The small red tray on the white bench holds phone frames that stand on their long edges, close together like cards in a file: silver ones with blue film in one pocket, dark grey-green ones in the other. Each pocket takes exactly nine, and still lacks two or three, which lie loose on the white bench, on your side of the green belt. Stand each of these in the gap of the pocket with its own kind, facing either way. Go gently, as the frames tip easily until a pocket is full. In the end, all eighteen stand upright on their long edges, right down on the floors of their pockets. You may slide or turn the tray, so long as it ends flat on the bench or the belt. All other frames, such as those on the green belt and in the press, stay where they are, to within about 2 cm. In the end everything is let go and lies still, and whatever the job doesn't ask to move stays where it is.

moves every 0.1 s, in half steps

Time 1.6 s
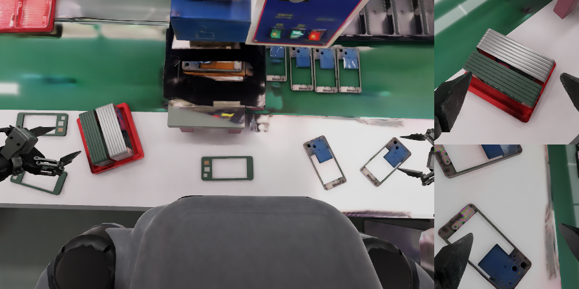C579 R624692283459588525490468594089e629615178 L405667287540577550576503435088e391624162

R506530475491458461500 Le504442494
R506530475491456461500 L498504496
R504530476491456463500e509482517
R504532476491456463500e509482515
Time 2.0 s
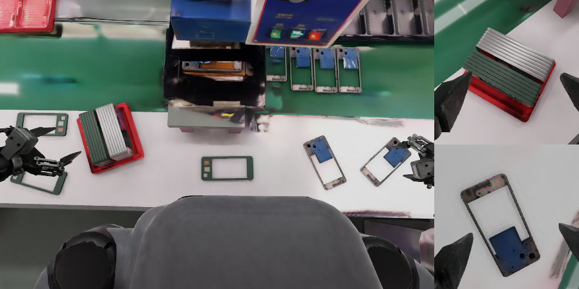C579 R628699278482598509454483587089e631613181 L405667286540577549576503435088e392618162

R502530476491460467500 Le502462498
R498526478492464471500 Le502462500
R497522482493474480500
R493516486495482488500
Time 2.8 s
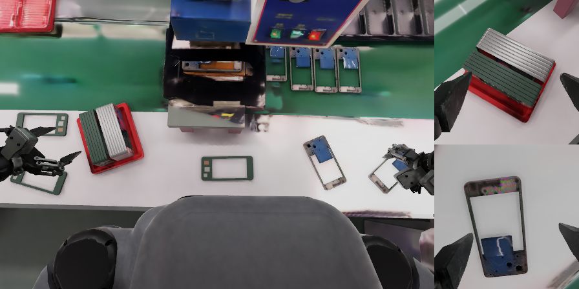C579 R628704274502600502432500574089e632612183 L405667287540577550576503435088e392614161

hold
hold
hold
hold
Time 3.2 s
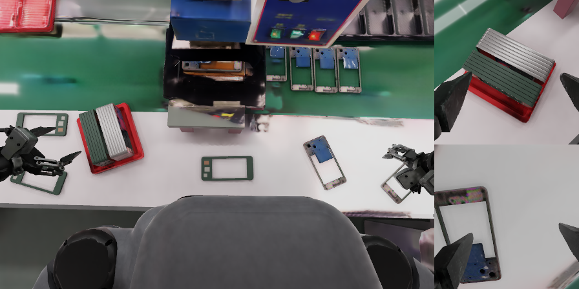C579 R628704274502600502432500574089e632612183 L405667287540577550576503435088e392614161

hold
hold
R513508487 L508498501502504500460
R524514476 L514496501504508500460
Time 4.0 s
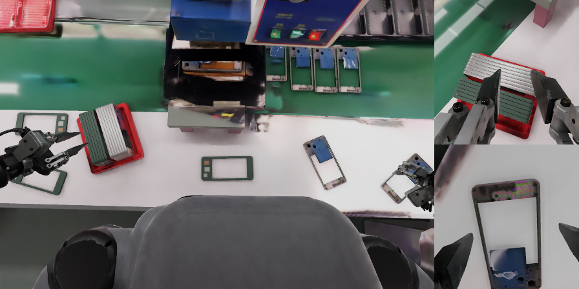C579 R640713263503600502432501573089e627613175 L416664286551572547559511420030e391616162

R509540485 L576486498518540499500
R502536494e507496510 L574486499518538499500
R498524500e509490511 L574486499518538501500
R498514496 L574486497518540501500
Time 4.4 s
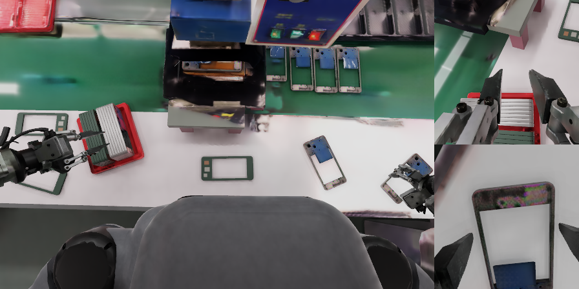C579 R641719262502600502432500573089e627613175 L432661286563566541535523409028e387620166

R500506498500500502478 L576486496518540499500
R500502500500500502478 L574486497516538499500e467498539
R500500502500500500484 L574486497516538501500e463494545
R500498500500500500491 L574486497518540501500
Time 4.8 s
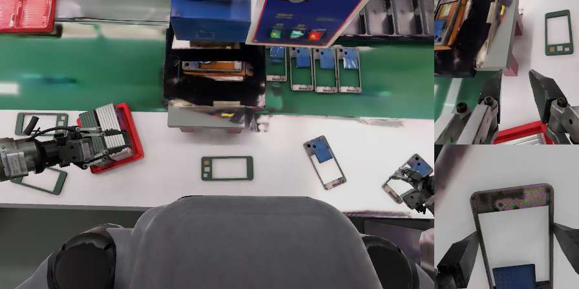C579 R641719261502600501432500573076e627612175 L447658286574561529508535407028e379620175

R500486500500500500491 L574486497518540501500
R500476500500500500491 L572486497518538501500
R492462505 L574486497518538501500
R484452505500498502490 L574486495518540499500
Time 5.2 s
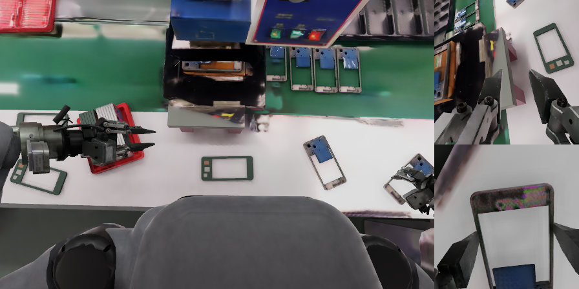C579 R639714261501600501432500574076e627611175 L462654285580558515482547414028e371621190

R455454513498492506490 L574486495518540499500
R433462517496488506490 L570486497518538501500
R399462524495482510490 L570486497518540501500
R382456527495478514490e522504532 L570486497518540501500
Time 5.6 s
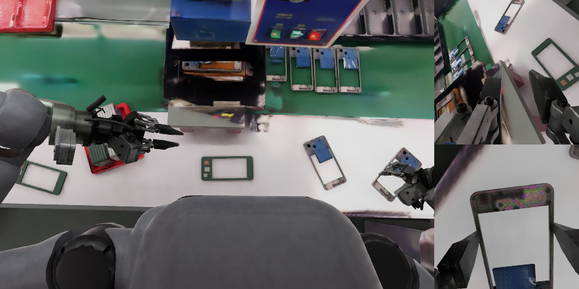C579 R622706264493600496426497568076e629607179 L477651284582557499459558430028e364619212

R376452527495476516490e525512538 L570486499518538501500
R376452531497478518490 L570486499518538501500
R378452529499478518490 L566484501518538501500
R378452525499476518490 L562484501518536501500
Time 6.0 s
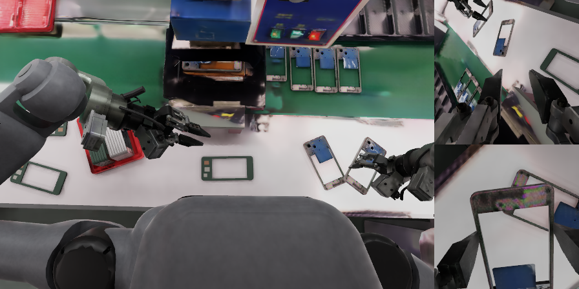C579 R596696269480598491418488556076e635609189 L492648283580558484442566452028e363616237

R377450523497474520490 L548488502514526501500
R377448521498474522490e532530578 L536492503510518499500
R379448521500476524490e528534582 L518496505504510500500
R375446523502476526490 L506498504
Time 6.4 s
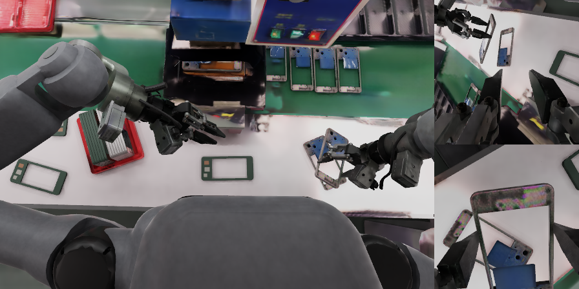C579 R570686272465592484413475542076e640613205 L498647283578559478437568463028e365614250

R377446519502474526490
R377444517502472528490
R377442515502472530490
R377442515504474530490
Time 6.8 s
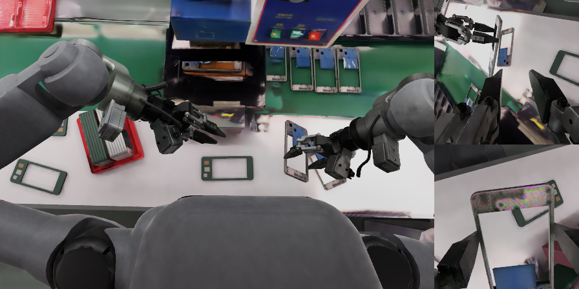C579 R544675275450583476414456526076e643616226 L498647283578559478437568463028e365614251

R379442513504472530490
R380440511504470532490
R398446510504474528490
R414454506504480524490
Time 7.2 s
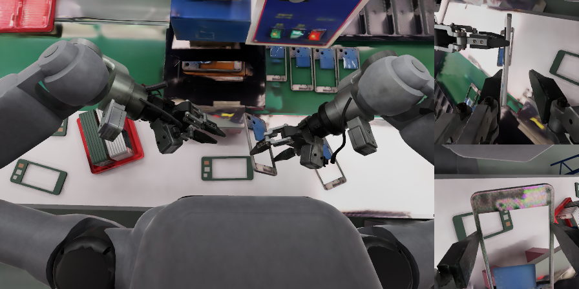C579 R521664276439572467422438509076e641617247 L498647284577559478437568463028e365614251

R446470504503486516490e486490551
R472484502503492508490e492488527
R490494505
R496496502
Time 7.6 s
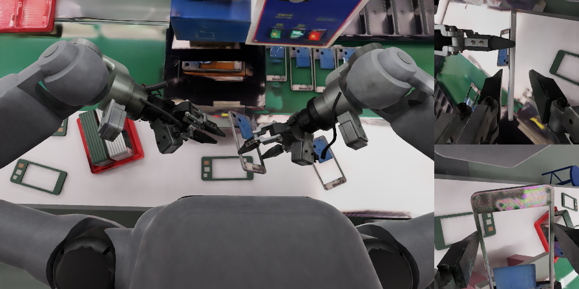C579 R516661276437570465425434504076e639616253 L498647284577559478437568463028e365614251

hold
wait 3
L508510501
L518518503
L536536503
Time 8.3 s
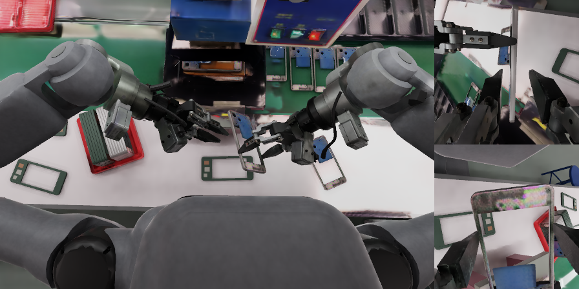C579 R516661277437569465425434504076e639616253 L501649285578559479437569463028e366614254

L548548504
L540542499498502500490
L526530498500502500490
L512514499500500500475
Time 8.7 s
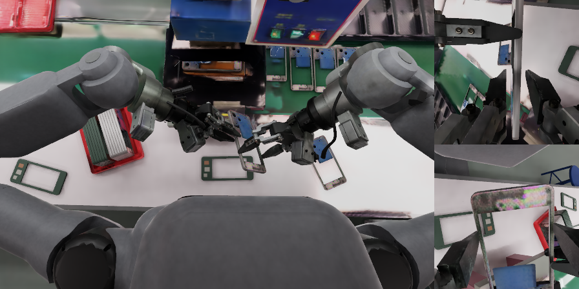C579 R516661277437569465425434504076e639616253 L508656286578559478437569464016e369615262

L504506496498500500480
L502502496498500500489
L502502496498500500495
L500502496500502500495
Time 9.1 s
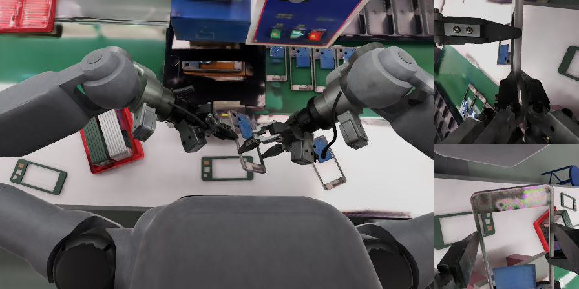C579 R516661277437569465425434504076e639616253 L508656286577560478437569463006e369615262

L500500496500502500495
R500500500500500500514 L502500498
R500500500500500500513 L500502498
R500500500500500500510 L500502498
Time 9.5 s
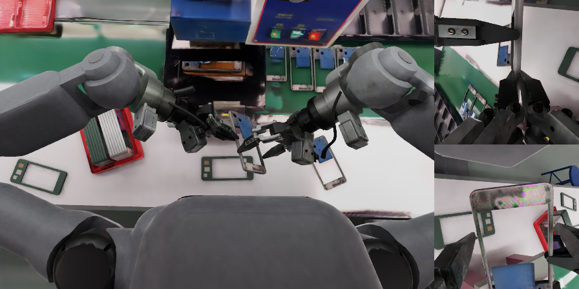C579 R516661277437569465425434504086e639616253 L508657286577559478437569464006e370615263

hold
hold
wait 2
R515486507
R527470516
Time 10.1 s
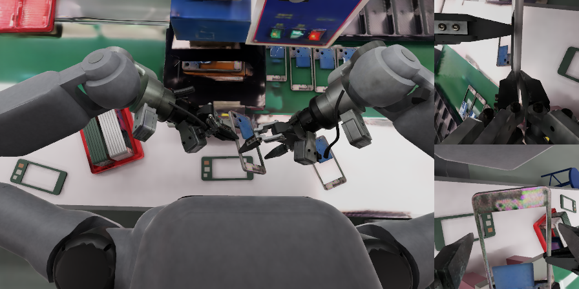C579 R517659277437569464425434504088e639616252 L508657286577559478437569464006e370615262

R528468524 L492500501500498502495
R524474520 L486500501498498506495
R515488511 L462500503497498520495
R504496506 L440500506500496532495
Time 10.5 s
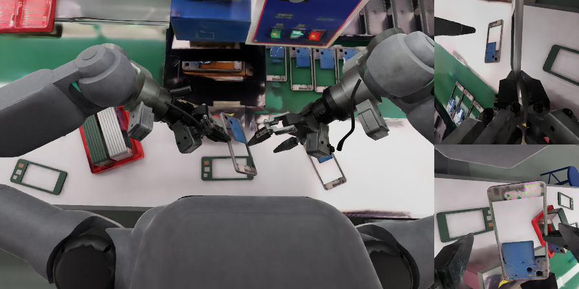C579 R521655279437569465425434504088e640615251 L502658285570567477430560462006e369613261

L411500515501494542495
L385504517500494552495
L375506523502494550495
L375508521501498546495
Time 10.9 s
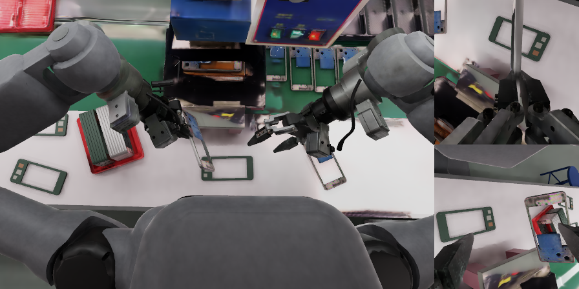C579 R521655280437569465425434504088e640615250 L478660287542588478414531460007e369606259

L383514521501498540495e498448474
L391516520500498532495e503404454
L385522521502500528495
L379526521502500528495
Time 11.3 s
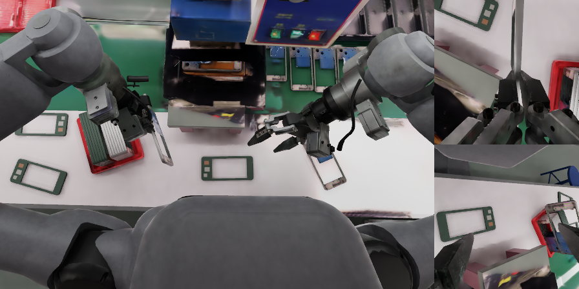C579 R521655280437569465425434504088e640615250 L454665291520596479409510461007e369593251

L375530521502502524494e508432441
L371534524503502520495
L385534523505502512494
L399534518505502508494
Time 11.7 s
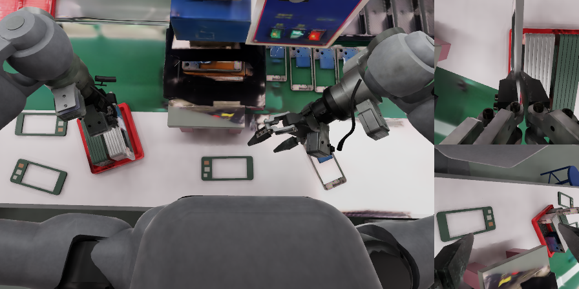C579 R521655280437569465425434504088e640615250 L430672296507598482406500465007e369586240

L431524513504502504494e495500464
L458514507
L478504504
L494502502e502494496
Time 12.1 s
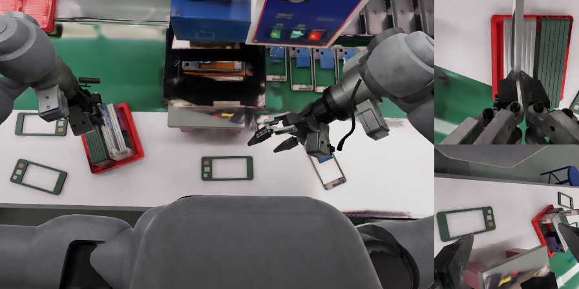C579 R521655280437569465425434504088e640615250 L422675297506598483406500465007e368587236

Le504490498
hold
hold
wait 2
R494510496504496500500 L502502506
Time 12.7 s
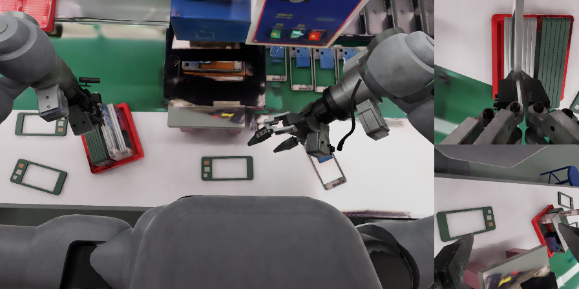C579 R521655280437570465425434504088e639615251 L422675297506598483406500465007e369585236

R486520495508492497500 L507504512
R465538483518482493500 L515510519e526448528
R448556478527474490500 L522516524e535438538
R437568467531462488500 L509526515
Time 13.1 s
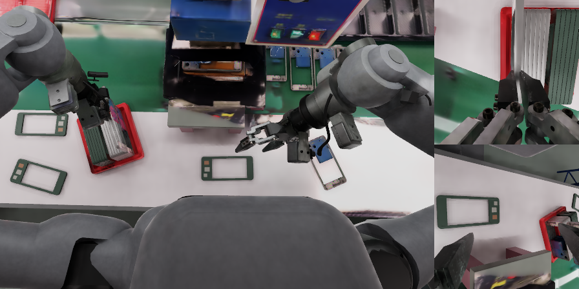C579 R514665279447579471421441482088e635615262 L425677301506598484406500465007e373578242

R435574465533458484500 L504532506
R439574464533454484500 L504544502
R443574464531452486500 L504554500498500502494e508500529
R452570470527450486500 L506558496496500504494e511498535
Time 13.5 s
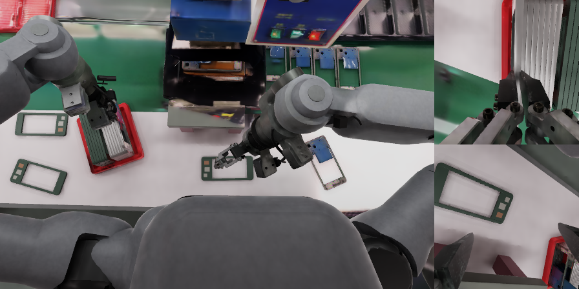C579 R502680275465591479427460445088e619617285 L426687303505599484406499465007e374578247

R460568471525448484500e395488598 L502556494496502506494
R466564478525448486500e400478582 L504546494
R475560484525448488500 L506536496498500502494
R483554489521448490500 L504524498
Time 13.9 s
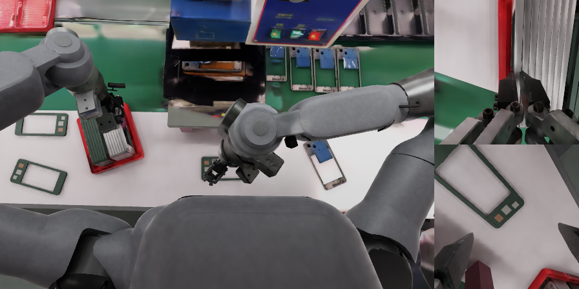C579 R495692273479597488451479415088e600612301 L426695302502598482406496466007e375579253

R489550489519446491500e410372533 L502516496
R500546498520446493500 L500510498
R521544516525446490500 L500508498
R527536516521456492500 L498504498
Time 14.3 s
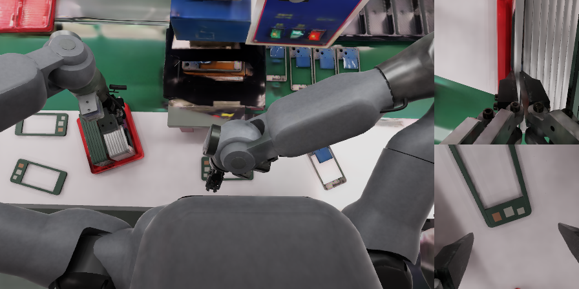C579 R493700273484599497487494401088e584589304 L426697302502598482406496466007e375580254

R523528506514462497500e465438487 L498502496
R518518501506474500500e479452488 L498502498500500500514
R516510503504488498500 L498502498500500500507
R510506501 L500498498498500500505
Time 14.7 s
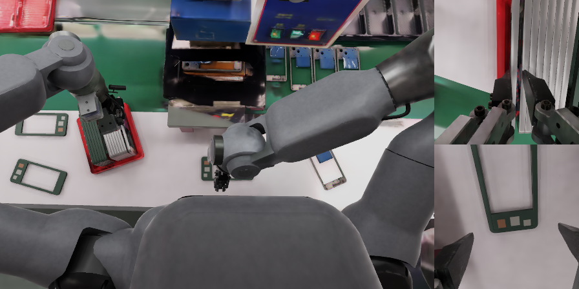C579 R495703274484599500503500400088e580580302 L425697302502598482406496466014e374580253

R506504498e475460488 L500496498
R504502498e467446482 L500478500502500496500e486514475
R508502503 L500464498503500492500e479518455
R506502502 L504470502504500494500
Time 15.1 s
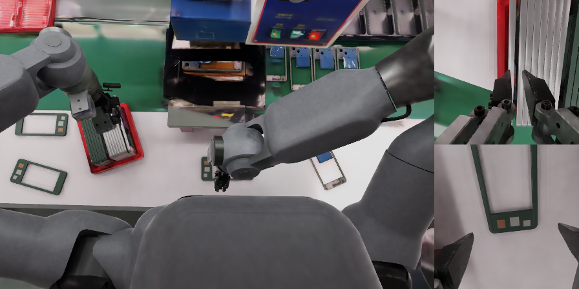C579 R495703274484599500504500400088e576574300 L425692302505598483406499466014e373582249

R504502498e473462484 L502484500
Re471458482 L500494498
R506502506
hold
